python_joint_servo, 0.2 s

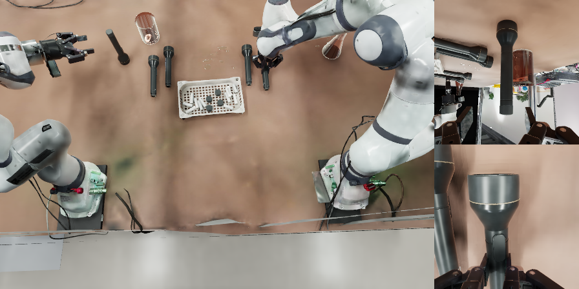R joints 19 27 11 -120 -3 139 30, 469 -244 39, -14 -2 -99, 2 -100 2, 21. L joints 41 8 -21 -142 -84 115 -32, 513 491 191, 45 -81 -37, 87 49 0, 69. Camera -232 -19 1112, 31 0 -95, -3 -100 -1
right.servo_j([0.325, 0.476, 0.188, -2.087, -0.052, 2.426, 0.516])
right.gripper.move(0.021)
left.servo_j([0.717, 0.142, -0.372, -2.483, -1.467, 2.008, -0.566])
left.gripper.move(0.069)

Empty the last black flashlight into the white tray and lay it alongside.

right.servo_j([0.318, 0.534, 0.197, -2.026, -0.036, 2.410, 0.499])
right.gripper.move(0.000)
left.servo_j([0.690, 0.221, -0.395, -2.464, -1.556, 2.049, -0.498])
left.gripper.move(0.068)
